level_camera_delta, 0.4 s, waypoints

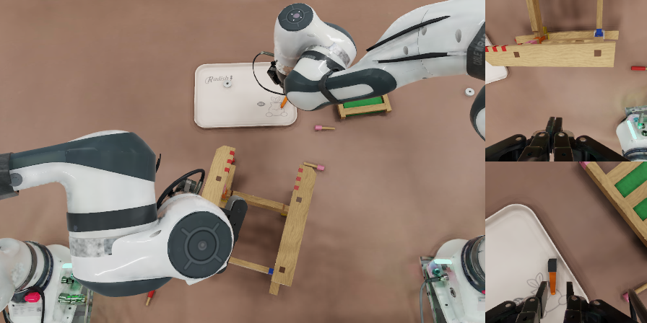R 114 959 569, 7 99 9, 87 -1 -49, 23. L -151 710 169, -28 90 32, -35 22 -91, 0. Camera 1034, -2 94 35, 100 2 0

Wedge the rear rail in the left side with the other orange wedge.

R486511499501502501501 L498502524460498476500
